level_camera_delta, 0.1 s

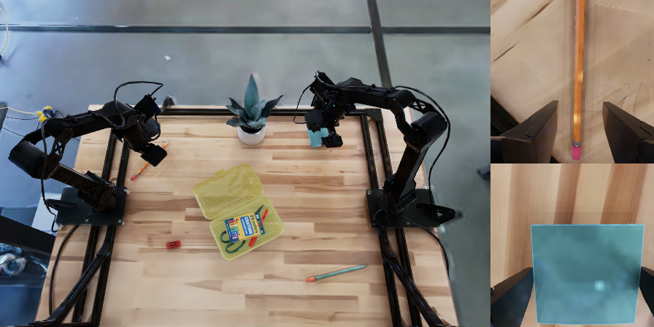R 254 990 564, -13 99 -4, -15 2 99, 75. L -349 986 487, 0 100 -1, 80 -1 -60, 32. Camera 1042, -1 91 42, 100 1 0

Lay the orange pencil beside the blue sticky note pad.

R501496500500500500485 L500500500500500500501
